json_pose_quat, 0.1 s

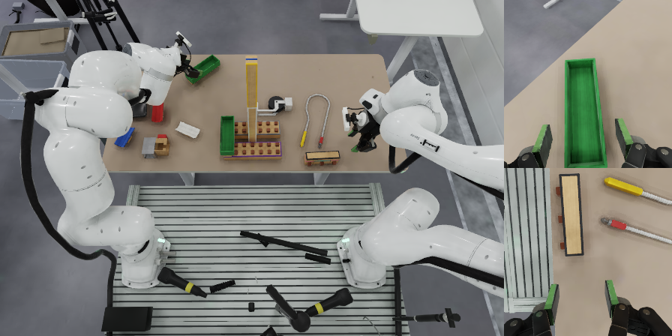R 324 -357 117, -1 25 -97, 100 5 0, 54. L 722 252 64, 49 -51 -71, -72 -69 0, 74. Camera -192 -1 1043, 41 1 -91, 0 -100 -1
{"right": {"position": [0.324, -0.357, 0.117], "rotation": [0.093, -0.683, -0.719, -0.088], "gripper": 0.054}, "left": {"position": [0.722, 0.252, 0.064], "rotation": [0.149, 0.850, -0.364, 0.350], "gripper": 0.074}}

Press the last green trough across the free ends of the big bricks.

{"right": {"position": [0.324, -0.357, 0.118], "rotation": [0.093, -0.681, -0.721, -0.089]}, "left": {"position": [0.727, 0.247, 0.058]}}
